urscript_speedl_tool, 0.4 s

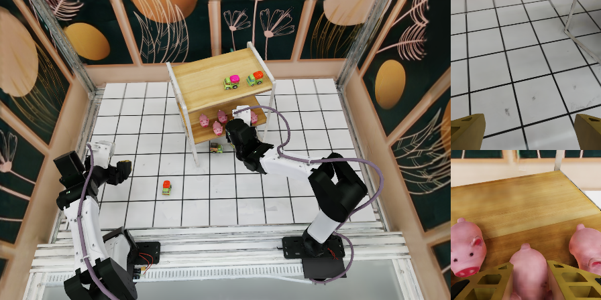R 44 790 583, -7 39 92, 100 0 8, 22. L -358 794 428, 20 58 79, 97 -2 -23, 67. Camera 967, 0 86 51, 100 0 0

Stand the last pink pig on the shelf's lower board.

speedl(in_tool([-0.001, -0.001, 0.000, 0.00, 0.00, 0.00]), a=5) # right
rq_move(125) # right
speedl(in_tool([0.000, 0.000, 0.000, 0.00, 0.00, 0.00]), a=5) # left
rq_move(69) # left
